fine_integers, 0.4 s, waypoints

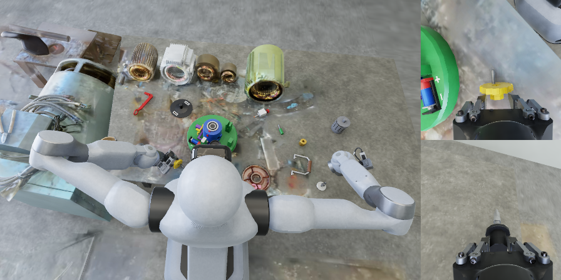R 216 -780 67, -21 -70 -68, -97 4 25, 30. L 349 185 35, 29 -29 -91, -65 63 -41, 39. Camera -170 2 1291, 46 0 -89, 2 -100 1
21602,-77958,6722,17319,-16194,4590,2991,34900,18479,3490,-11371,26941,-5893,3932

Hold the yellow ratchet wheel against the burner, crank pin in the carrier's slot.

21588,-77952,6724,17324,-16196,4597,0,35375,18654,3611,-11871,27912,-3266,4016
